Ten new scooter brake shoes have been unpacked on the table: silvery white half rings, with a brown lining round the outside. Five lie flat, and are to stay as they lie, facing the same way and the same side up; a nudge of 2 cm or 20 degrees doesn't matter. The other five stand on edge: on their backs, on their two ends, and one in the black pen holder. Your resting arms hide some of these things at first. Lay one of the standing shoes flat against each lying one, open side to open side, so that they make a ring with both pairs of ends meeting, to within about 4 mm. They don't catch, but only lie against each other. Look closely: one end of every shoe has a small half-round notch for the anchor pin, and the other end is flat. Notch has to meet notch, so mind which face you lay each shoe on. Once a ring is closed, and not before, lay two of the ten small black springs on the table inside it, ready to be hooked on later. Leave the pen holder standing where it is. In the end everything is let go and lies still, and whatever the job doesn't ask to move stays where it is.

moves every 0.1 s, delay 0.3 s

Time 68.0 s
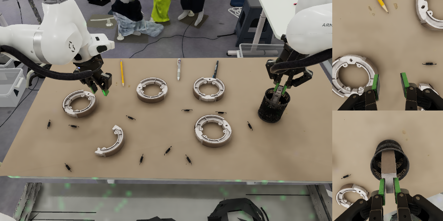C549 R590637396500600499588500453014e624540285 L441653408511599507592492462038e405541298

R484460502500494505490 L566486498516519485500
R477473503499490509490 L566486498517518486500
R463497507500486514490 L566487499518517487500
R455509510502483516490 L564488500518516487500
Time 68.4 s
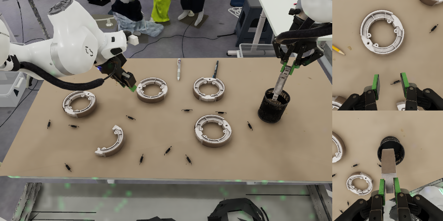C549 R588616396498600501589502455014e627541281 L469646408535591520574485434038e407540296

R445522512504481519490 L553489501516513490500
R442526512506479521490 L543491501513510492500
R440528513507479522490 L527493501509506495500
R442527514509480522490 L518496501506504496500
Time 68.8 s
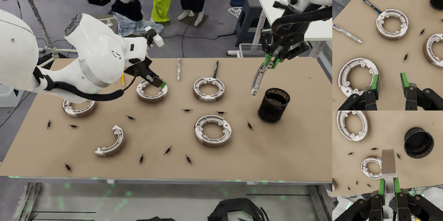C549 R572615397478597498595521476014e627541285 L496640408556577530553495416038e412541298

R442526513510482521490 L507499500503502498500
R444526513511483521490 L502500500
R454522512511486517490
R462516512510490514490
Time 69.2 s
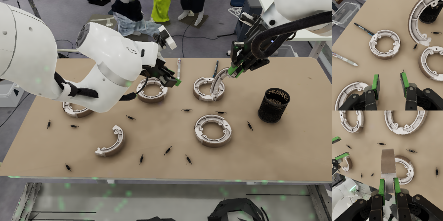C549 R544627400446584496583554512014e620541295 L507638409564569534545502411038e415543301

R475509508507494509490
R484506506504496507490
R494502503502498503490
R498499503
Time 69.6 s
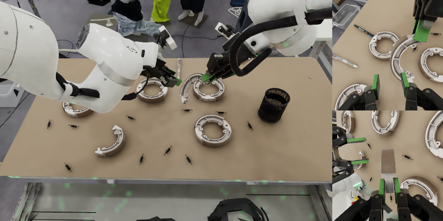C549 R529634403431573495568566531014e609541301 L507638409564569534545502411038e415543301

hold
hold
hold
hold
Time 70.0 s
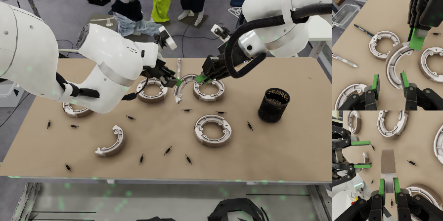C549 R526636403428570495564569534014e602541302 L507638409564569534545502411038e415543301

L501503500500498499508
L503506500500497498508
L507513501500497498507
L511516504499496498500
L514516507499497498500
L515514508
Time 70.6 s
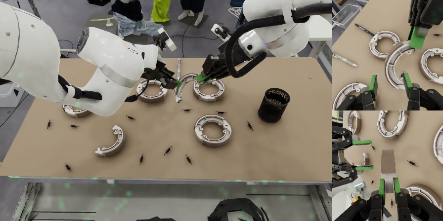C549 R526635404428570495564568534014e602541302 L507639408564568536547501412046e416543302

L510510507
L506507505
L504502502
L503500501
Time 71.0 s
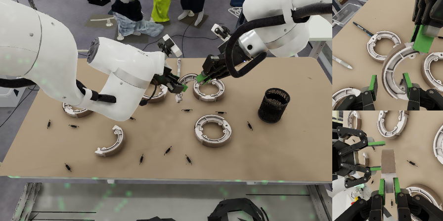C549 R526635404428570495564568534014e602541302 L512646411565567537550499413046e420546307

hold
hold
hold
hold
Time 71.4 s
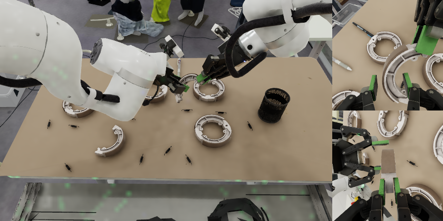C549 R526635404428570495564568534014e602541302 L513647411565567537550500413046e421547309

hold
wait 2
L500500500500499500460
L500500500500499500460
L500500500500500500460
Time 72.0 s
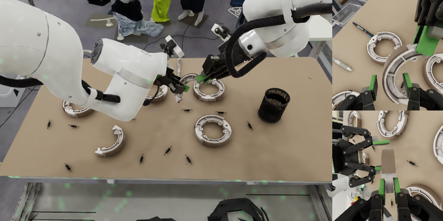C549 R526635404428570495564568534013e602541302 L513647411565567537550499413046e421547309

L500500500500500500465
L499500500500500500474
L500500500500500500479
L500500500500500500479
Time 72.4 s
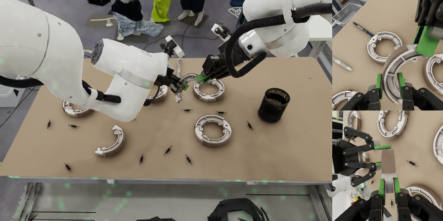C549 R526635404428570495564568534013e602541302 L513647411564567538551500414024e421547309

L500500500500500500479
R500500500500500500522
R500500500500500500522
R502498500500500500521 L498502500
R505497500500500500512 L496503500
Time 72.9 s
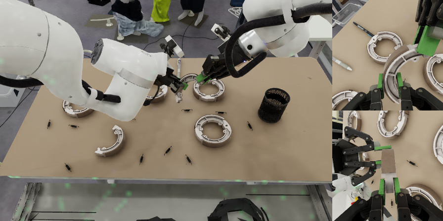C549 R526635404428570495564568534014e602541302 L513647412564567537551500414021e421547309

R511495500502498498500 L488506497499499500490
R516495499503496496500 L482508494497498501490
R522497498507492491500 L469508488492495504490
R527500498510489488500 L460507483489493505490
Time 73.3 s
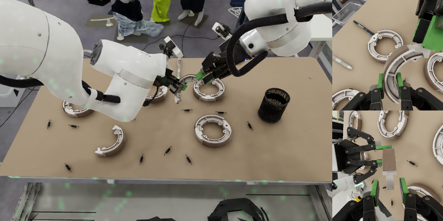C549 R527634404429570495564568535035e605541301 L512648411564567538551499414021e421547309

R531506497513484483500 L452506478486491507490
R520506497508489488500 L467503483490494505490
R520508497509487486500 L465502482489493507490
R513506498506490491500 L477502488492494504490
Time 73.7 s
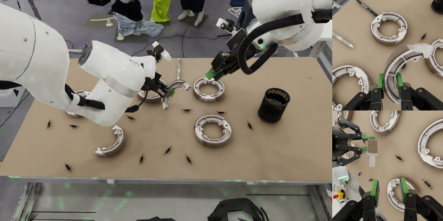C549 R538633404442581496566550556035e613541300 L496653405556576534560490421021e416544303

R523509498507486485500 L461503482489491508490
R515507498505489491500 L475500488492493505490
R522510498507485484500 L458503479488490509490
R527513498508477481500 L446503475486485511490
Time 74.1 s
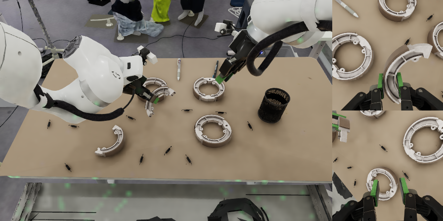C549 R544635404455589497563534570035e615540299 L486654400549583529567485428021e411541296

R536516497508473475500 L434504468484482515490
R529513498504478480500 L435502469486481515490
R524510498502482484500 L440504470486482514490
R517507498501487489500 L443506474489483514490
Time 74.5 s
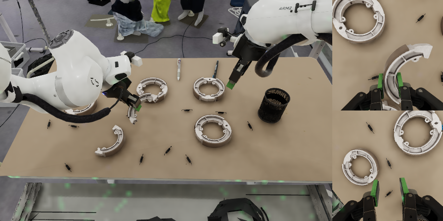C549 R554640403478597499545511589035e614540298 L468655391533592520581482444021e406539286

R512505499500492492500 L447507476490484514490
R506503499500497497500 L460508480493488511490
R503502500 L468508484495491509490
L482507492498494505490
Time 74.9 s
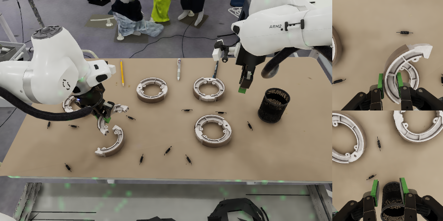C549 R562643403498600501524500597035e611540298 L444658378512599507595491470021e403539274

R501501498 L489506494499497503490
R501501498 L497503498
R501501499 L498501499
hold
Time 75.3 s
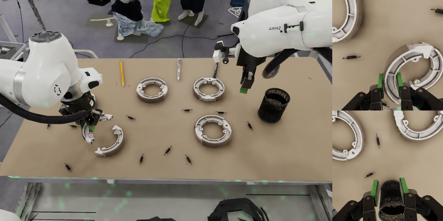C549 R563643403499600501522499597035e611540298 L433661372501600500598499482021e404539271

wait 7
R495505499499499500495 L500503499
R491510498499499500495 L500506499
R482520498500499499500 L501513499499499501490
R476526498501498500500 L502518499
